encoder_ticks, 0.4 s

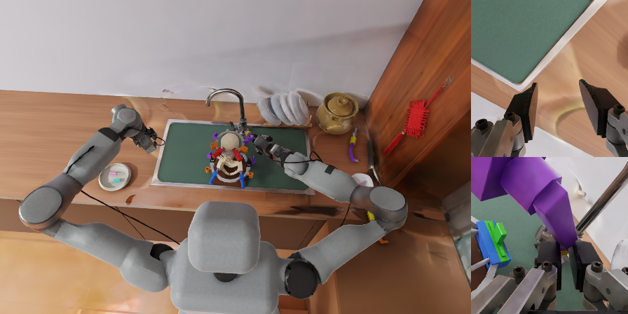R joints -130 -36 84 107 67 -3 7, 632 -60 199, 74 58 -35, 67 -53 52, 12. L joints -90 -32 114 -96 -6 -22 68, 537 383 242, 42 8 -90, -61 76 -22, 38. Camera -163 -35 1227, 55 3 -84, 6 -100 0
572,1639,3004,3260,2814,2010,2127,12,1029,1683,3343,955,1977,1803,2823,38

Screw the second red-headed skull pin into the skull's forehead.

647,1602,3015,3214,2950,1830,1963,0,1029,1683,3343,955,1977,1803,2823,39
